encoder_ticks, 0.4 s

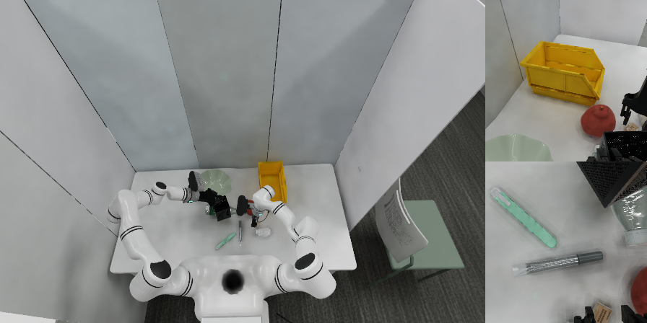R joints 51 115 -105 -65 -141 -87 137, 358 -89 54, 5 12 -99, 99 -14 4, 35. L joints -65 -65 177 69 172 -33 -253, 427 75 187, 23 -71 -67, -95 -31 0, 3. Camera -173 -30 1371, 57 -1 -82, -3 -100 -1
2628,3356,848,1309,446,1057,3607,35,1304,1303,4066,2838,4005,1670,-828,3

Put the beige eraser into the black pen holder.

2580,3348,837,1257,435,1070,3801,34,1304,1303,4066,2838,4005,1670,-828,0
